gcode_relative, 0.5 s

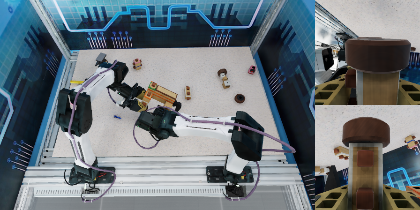R 249 -24 155, 79 -9 -60, 34 89 31, 31. L 277 64 161, -33 -78 -53, 94 -29 -16, 42. Camera -165 -2 933, 49 1 -87, -1 -100 -2

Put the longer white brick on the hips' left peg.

T1 G91 G1 X9.0 Y-7.6 Z1.2 A-0.5 B-1.2 C-1.4 S18.0
T2 G91 G1 X-16.6 Y0.3 Z3.5 A0.1 B2.5 C-1.7 S29.3
